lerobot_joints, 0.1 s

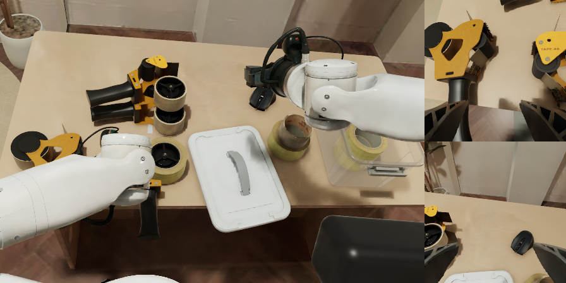R joints 19 -60 -21 -104 131 9 -56, 566 -16 299, 79 14 -60, 22 -97 6, 85. L joints 20 -12 3 -128 -126 22 75, 360 328 117, 38 30 -88, 19 -95 -25, 55. Camera -33 203 853, 57 -14 -81, 0 -99 17
{"right_j1.pos": 18.9, "right_j2.pos": -59.6, "right_j3.pos": -21.2, "right_j4.pos": -104.1, "right_j5.pos": 130.8, "right_j6.pos": 8.8, "right_j7.pos": -55.9, "right_grip.pos": 100, "left_j1.pos": 20.1, "left_j2.pos": -11.5, "left_j3.pos": 2.6, "left_j4.pos": -127.6, "left_j5.pos": -126.1, "left_j6.pos": 22.1, "left_j7.pos": 75.4, "left_grip.pos": 65}

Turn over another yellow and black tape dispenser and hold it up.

{"right_j1.pos": 18.9, "right_j2.pos": -59.6, "right_j3.pos": -21.2, "right_j4.pos": -104.1, "right_j5.pos": 130.8, "right_j6.pos": 8.8, "right_j7.pos": -55.9, "right_grip.pos": 100, "left_j1.pos": 21.8, "left_j2.pos": -13.3, "left_j3.pos": 4.9, "left_j4.pos": -127.0, "left_j5.pos": -122.4, "left_j6.pos": 20.6, "left_j7.pos": 79.7, "left_grip.pos": 64}
